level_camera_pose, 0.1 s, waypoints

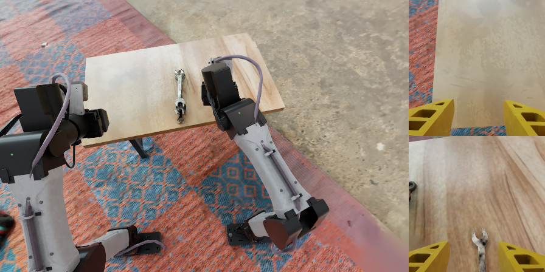R 30 528 444, -6 55 84, 100 5 4, 39. L -310 492 312, -10 71 70, 99 0 13, 40. Camera 876, -2 89 46, 100 2 0
R507632361494555584600505504039 L422623328490571570599500513040

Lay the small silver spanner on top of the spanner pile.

R508634361492557582600503507040 L423623328491571570599500513040
